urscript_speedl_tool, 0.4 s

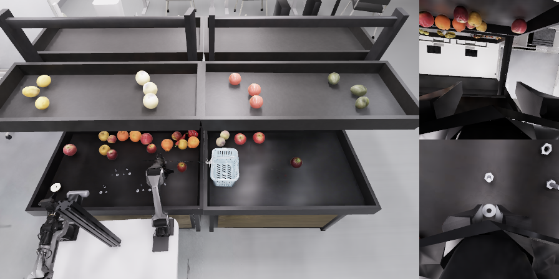R -340 1588 826, 1 100 -4, -99 0 -13, 19. L -902 1351 590, -12 15 98, -99 9 -13, 86. Camera 1627, 0 80 60, 100 0 0

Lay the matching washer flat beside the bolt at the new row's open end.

speedl(in_tool([0.161, 0.044, 0.049, 0.01, 0.00, -0.14]), a=5) # right
rq_move(215) # right
speedl(in_tool([0.000, 0.000, 0.000, 0.00, 0.00, 0.00]), a=5) # left
rq_move(0) # left
